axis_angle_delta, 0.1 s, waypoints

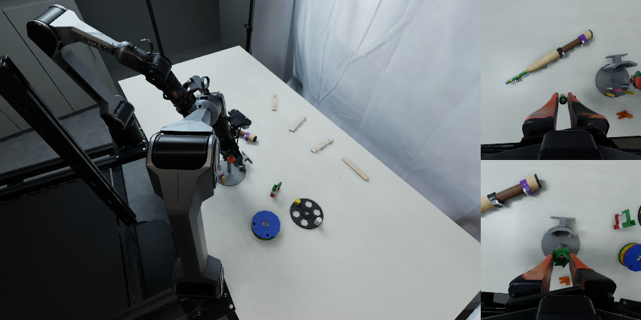R 240 -6 101, 18 1 -98, 7 -100 1, 24. L 218 172 124, 35 -3 -94, -7 -100 1, 13. Camera 14 -423 688, 33 51 -79, 84 -54 1

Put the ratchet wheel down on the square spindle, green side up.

right position: 0.0 -0.2 -0.9; rotation: 0.38 -0.21 0.90 0.5; gripper: 0.0
left position: 0.1 0.1 0.0; rotation: 1.00 0.01 -0.02 0.6; gripper: 0.0
